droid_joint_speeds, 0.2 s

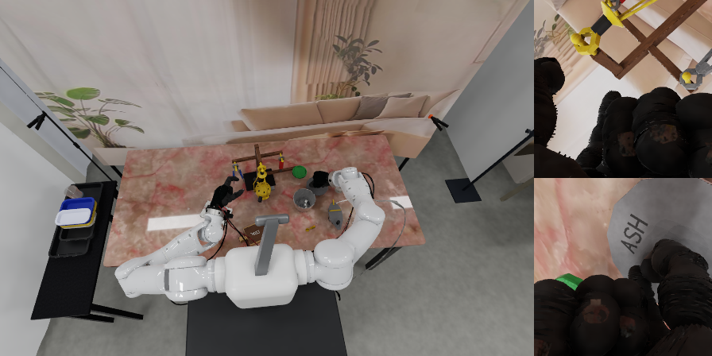R joints -36 -44 13 -44 -105 -28 -48, 541 -337 56, 7 -6 -100, -49 -87 2, 19, tips 15 -129 196, 10 -163 196, 8 -122 129, 21 -120 123, 32 -118 111. L joints 73 -32 -31 -122 -6 10 46, 428 73 307, 34 -94 5, 94 34 0, 47, tips -17 113 192, -15 175 195, -1 122 125, 9 123 120, 18 125 101. Camera -197 -17 1426, 50 -3 -86, -9 -100 -2

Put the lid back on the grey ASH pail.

[0.00, 0.00, 0.00, -0.01, 0.00, 0.00, 0.00, 0.96, 0.000, 0.000, 0.000, 0.000, 0.000, 0.000, 0.000, 0.000, 0.000, 0.000, 0.000, 0.000, 0.000, 0.000, 0.000, 0.00, 0.00, 0.00, 0.00, 0.00, 0.00, 0.00, 0.47, 0.000, 0.000, 0.000, 0.000, 0.000, 0.000, 0.000, 0.000, 0.000, 0.000, 0.000, 0.000, 0.000, 0.000, 0.000]
